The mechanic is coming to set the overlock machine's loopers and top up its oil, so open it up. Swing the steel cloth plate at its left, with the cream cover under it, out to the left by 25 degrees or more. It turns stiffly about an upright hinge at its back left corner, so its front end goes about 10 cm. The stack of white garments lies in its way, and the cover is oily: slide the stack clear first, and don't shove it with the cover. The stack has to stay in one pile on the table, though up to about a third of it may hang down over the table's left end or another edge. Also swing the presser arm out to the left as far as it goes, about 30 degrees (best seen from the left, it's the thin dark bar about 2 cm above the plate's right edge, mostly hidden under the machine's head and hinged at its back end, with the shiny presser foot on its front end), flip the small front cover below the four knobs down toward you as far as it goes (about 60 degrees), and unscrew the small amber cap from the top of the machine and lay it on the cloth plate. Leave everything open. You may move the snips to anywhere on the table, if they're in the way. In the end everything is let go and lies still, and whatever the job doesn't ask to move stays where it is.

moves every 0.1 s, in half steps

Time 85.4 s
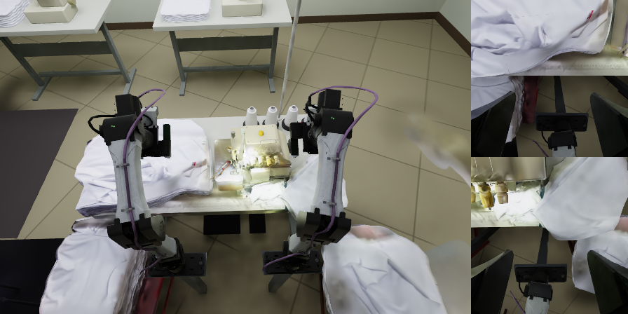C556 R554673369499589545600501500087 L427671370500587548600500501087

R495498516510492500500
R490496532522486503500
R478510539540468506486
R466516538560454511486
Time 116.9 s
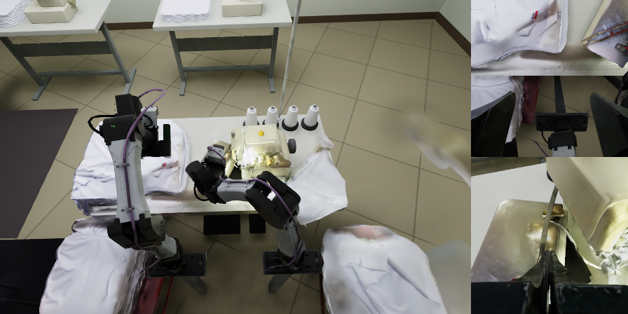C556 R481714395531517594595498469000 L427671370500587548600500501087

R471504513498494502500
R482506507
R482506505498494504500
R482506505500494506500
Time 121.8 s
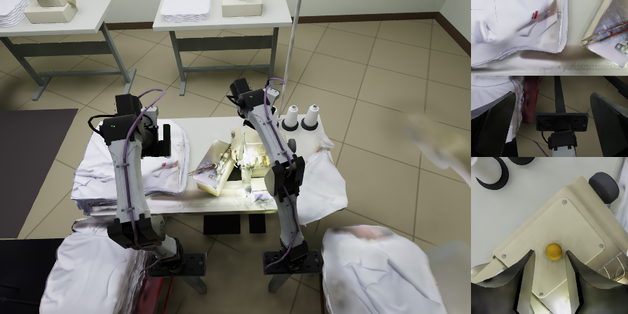C556 R520688413542575551578499438035 L427671370500587548600500501087

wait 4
R498502502500498502500
R496504502498498504500
R498514502496498506500
R498522500494498510500
R500530500492498510500
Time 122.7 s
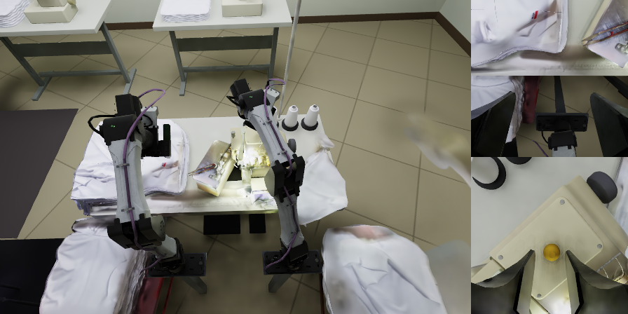C556 R521689412543576549578497437035 L427671370500587548600500501087

R502534500491498512500
R496526504495498512500
R492520508499496512500
R490512510502496510500
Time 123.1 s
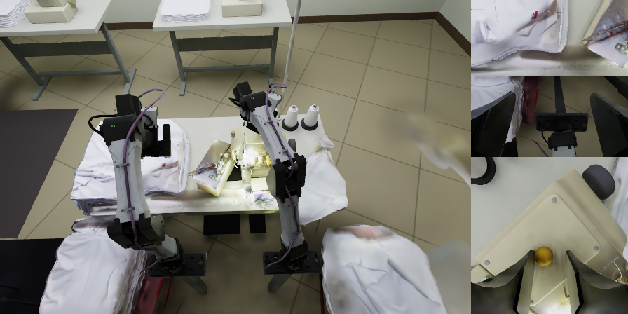C556 R522693411542578546577495437035 L427671370500587548600500501087

R490514508500496510500
R490514508498496508475
R490514508498496508475
R496512506498496506484
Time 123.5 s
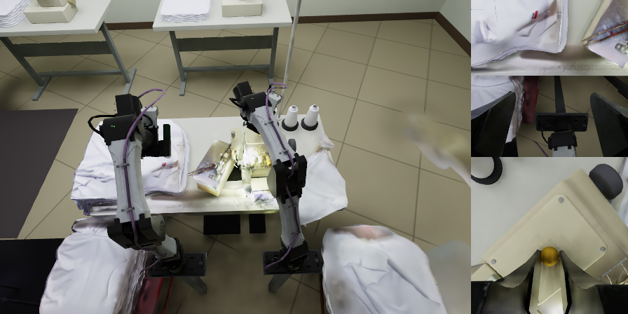C556 R521693412540578548578499437021 L427671370500587548600500501087

R500512502496498504490
R500512500496498504490
R500512500496498504490
R494510508496486504490
R487508515498474504490
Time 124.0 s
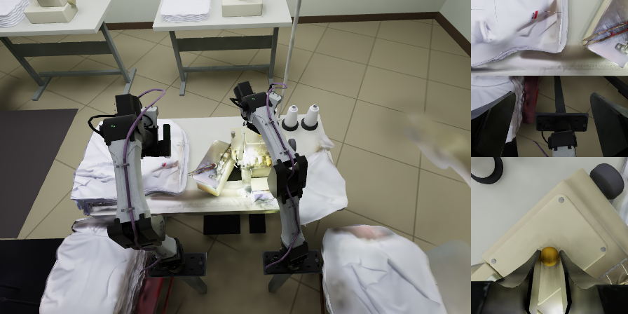C556 R521693412538579548578500438021 L427671370500587548600500501087

R481502519500444502490
R475498523502420500490
R473498519502400498490
R471498515502388498490
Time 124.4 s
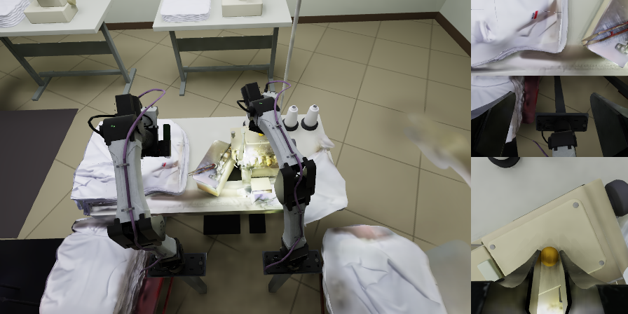C556 R520693412520579557594501465021 L427671370500587548600500501087

R472500507500382496490
R472500499500380496490
R474504493500382498490
R477504485500382498490
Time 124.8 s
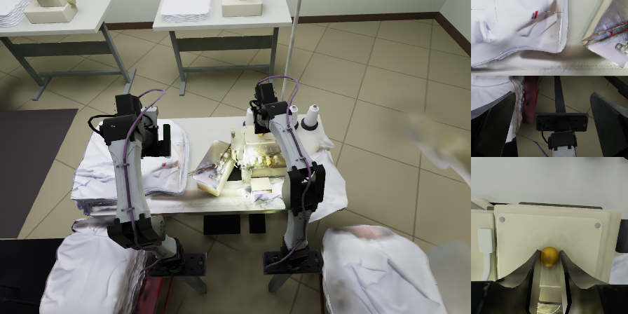C556 R519693413488580559598501517021 L427671370500587548600500501087

R479506479498384500490
R481508471498384500490
R485506471496388500490
R490508467492392502490
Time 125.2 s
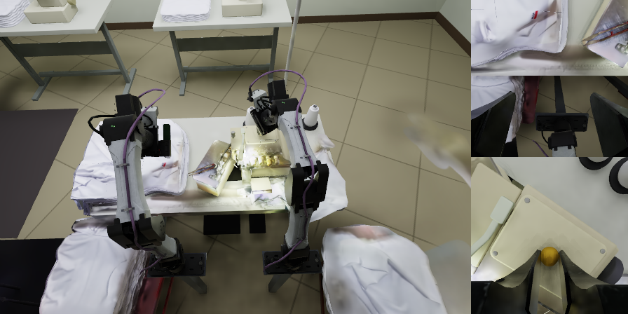C556 R518691412460578548577500564021 L427671370500587548600500501087

R493510472490410500490
R499516478488424501490
R491514486488448503490
R484508495490468506490
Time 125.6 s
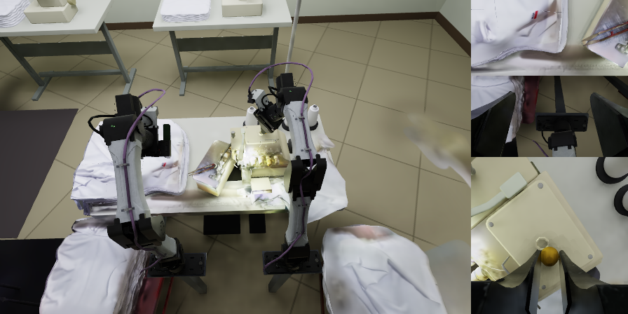C556 R521690412450580533554498584021 L427671370500587548600500501087

R480506495494482506490
R480502501496488508490
R480504503496490508490
R480504507498492508490
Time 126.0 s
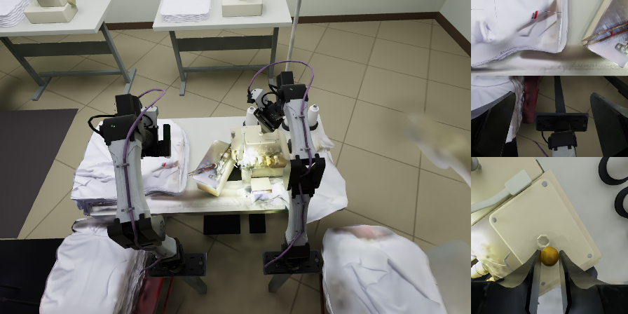C556 R521688412450581531551498586021 L427671370500587548600500501087

R480510505496492510490
R480514505496492510490
R478514505496492510490
R480514505496494510490
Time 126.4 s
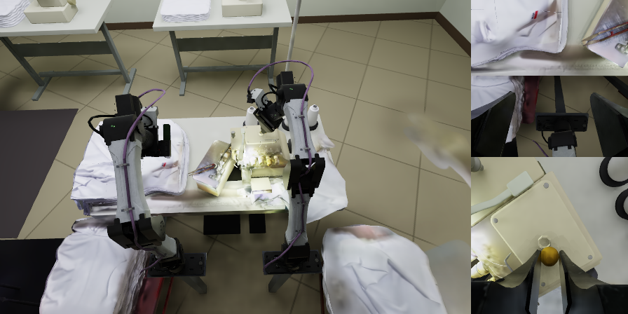C556 R521689412449580530550499587021 L427671370500587548600500501087

R482510505498494508490
R486504503500496506490
R492502504
R496502504
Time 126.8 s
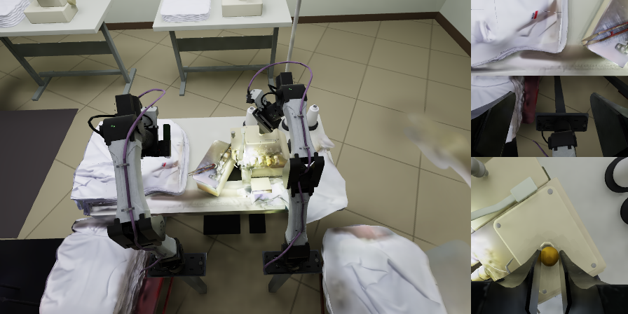C556 R519690412445579528548502588021 L427671370500587548600500501087

hold
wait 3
R502496508500510498490
R503488514500520500490
R497462516504540504490
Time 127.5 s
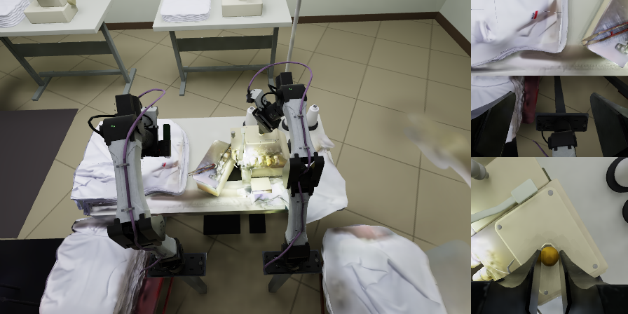C556 R519690412445579529551504586021 L427671370500587548600500501087

R491436518510558508490
R464418494516564509490
R441396467523564511490
R413396442526550507490
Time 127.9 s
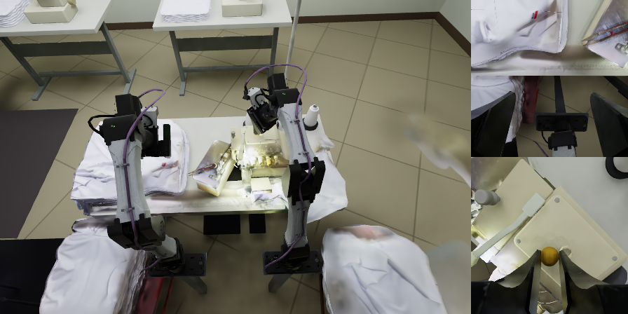C556 R512685407452579539569507572021 L427671370500587548600500501087

R399408435526538507490
R393446435522528505490
R393478437514524503490
R395498439512520501490
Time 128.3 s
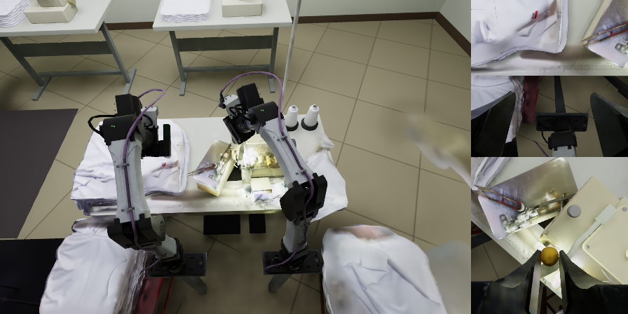C556 R491681392454578543572504569021 L427671370500587548600500501087

R393500445514518503490
R398506449516516505490
R400508457518514507490
R423530480520512509490
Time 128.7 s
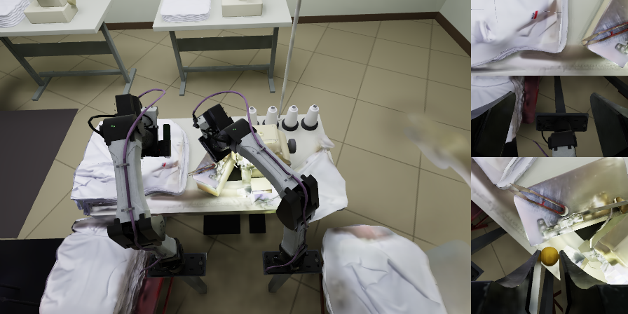C556 R472690378456581539569504572021 L427671370500587548600500501087

R442552499520512511490
R467572512516514509490
R475570519518514509490
R481550521520512511490
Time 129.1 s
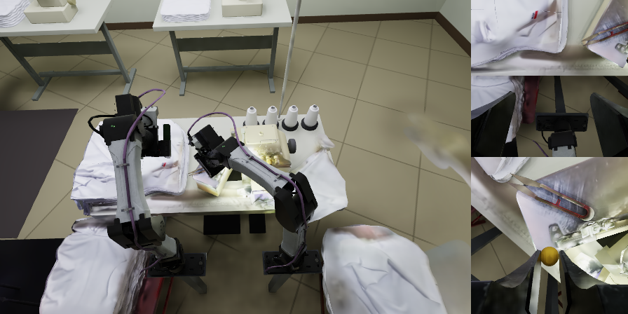C556 R469709374459584536570503571021 L427671370500587548600500501087

R483540519518510511490
R489516520518510511490
R493500520516510509490
R493486520516510509490
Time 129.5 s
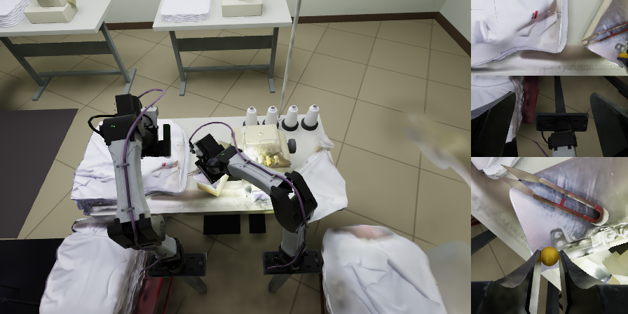C556 R468717374459584536570503571021 L427671370500587548600500501087

R493478520516510509490
R495478518514510507490
R495478516514510507490
R495478516514510507490
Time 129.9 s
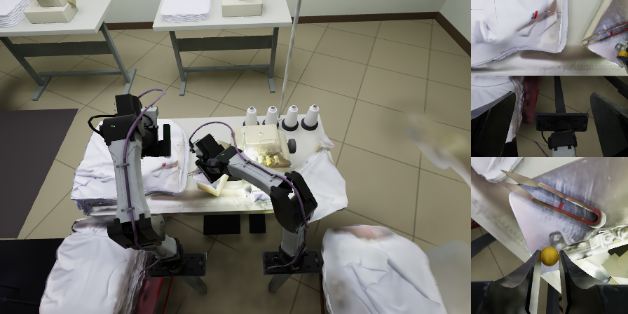C556 R468717375459583538571502571021 L427671370500587548600500501087

R497480514512508507490
R498480510510506504490
R498480508508504504490
R498486504
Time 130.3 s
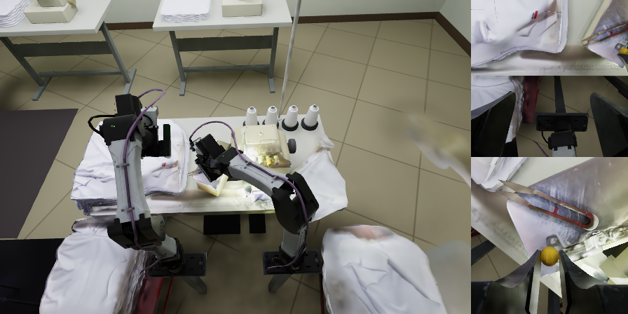C556 R468714376459580543573501568021 L427671370500587548600500501087

R500494500
hold
R500502498
R500502498
R500502498
R500502498
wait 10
R500504500
R498504500500498500490
R494512500
R492520500
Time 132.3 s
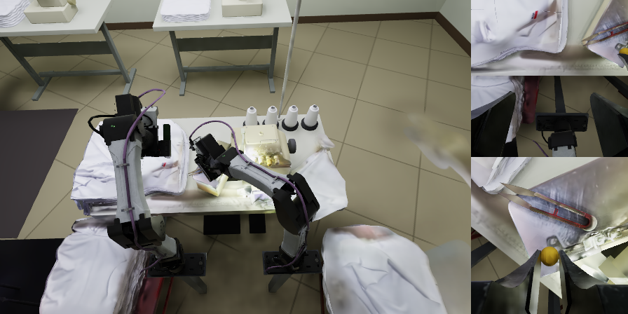C556 R467714376458579544573501568021 L427671370500587548600500501087

R494526498
R496532500
R496530500
R496524504
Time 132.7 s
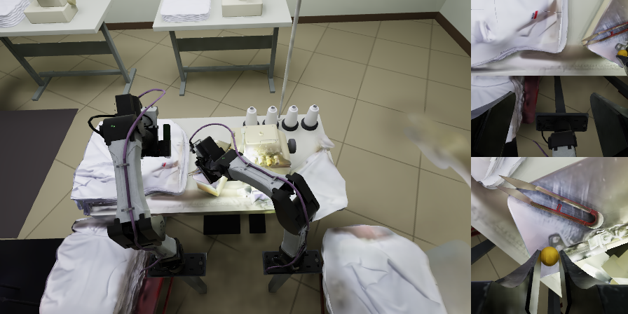C556 R468717375459581543573501569021 L427671370500587548600500501087

R494516506502500502516
R494512508502500502516
R494510508502500502513
R494510508
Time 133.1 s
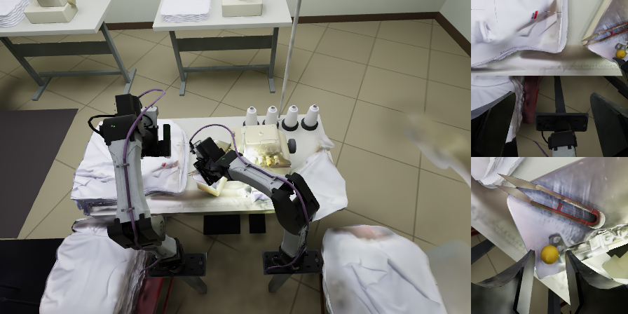C556 R468717375459581543573501569035 L427671370500587548600500501087

R494510508
R494510508
R498508502500500500500
R504506496496500496500
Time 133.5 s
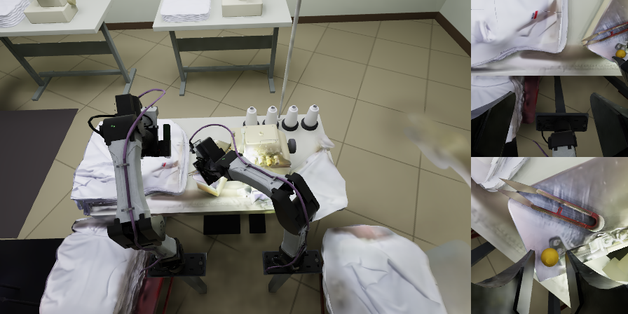C556 R467717376458580544573501569035 L427671370500587548600500501087

R510486492494504496500
R514466491494506494500
R523434475498516496500
R530406463502524498500
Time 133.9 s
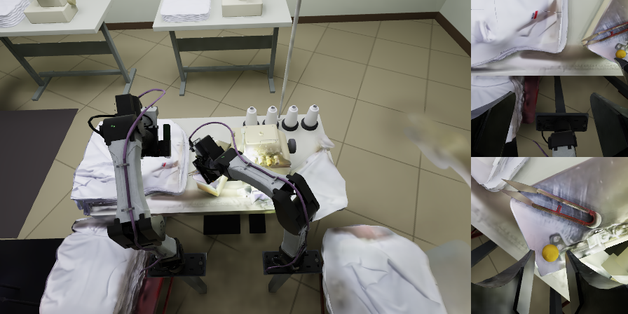C556 R467713374460580544574501567035 L427671370500587548600500501087

R539392442506526502500
R543378434510528506500
R537398448510520508500
R526426465508514506500
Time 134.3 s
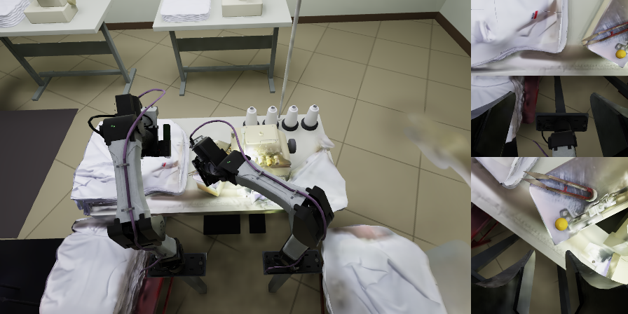C556 R469698366459575551579501561035 L427671370500587548600500501087

R523462485502510500500
R520480491500508496500
R518480495500508496500
R514478497502506498500
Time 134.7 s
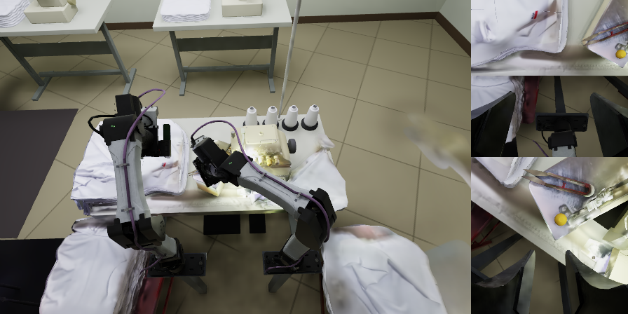C556 R470697364460576552580501560035 L427671370500587548600500501087

R514478497
R514480497
R512480497
R508482496
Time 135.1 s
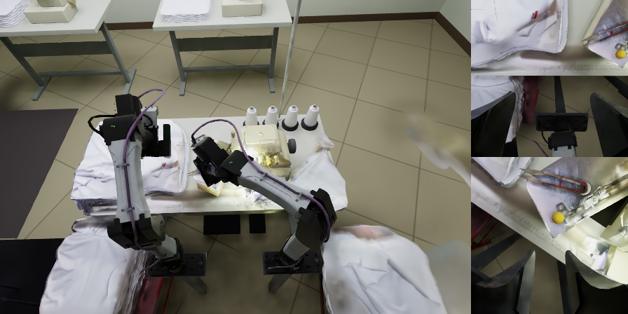C556 R471696364462576553581500558035 L427671370500587548600500501087

R506488498
R502494498
hold
hold
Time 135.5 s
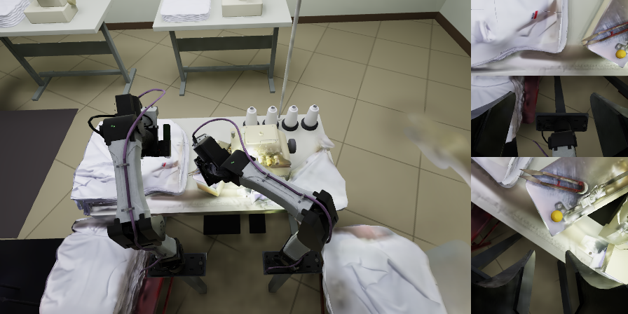C556 R472694364462575554582500558035 L427671370500587548600500501087

hold
hold
hold
hold
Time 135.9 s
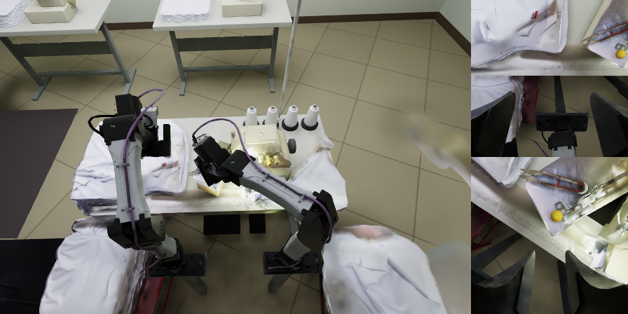C556 R472694364462575554582500558035 L427671370500587548600500501087

hold
hold
hold
hold
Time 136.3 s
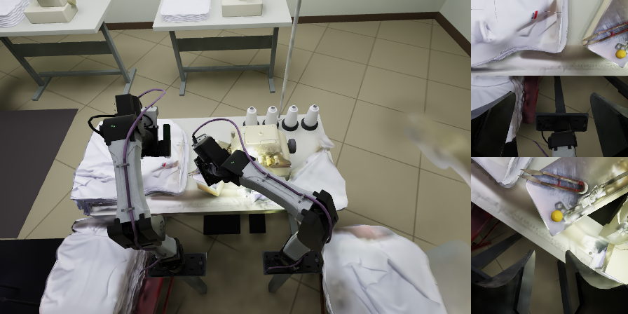C556 R472694364462575554582500558035 L427671370500587548600500501087

hold
hold
hold
hold
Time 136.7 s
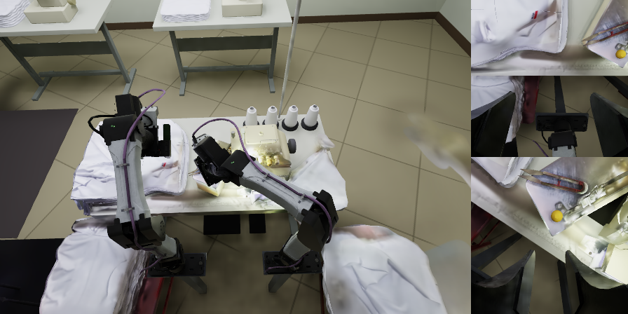C556 R472694364462575554582500558035 L427671370500587548600500501087

done
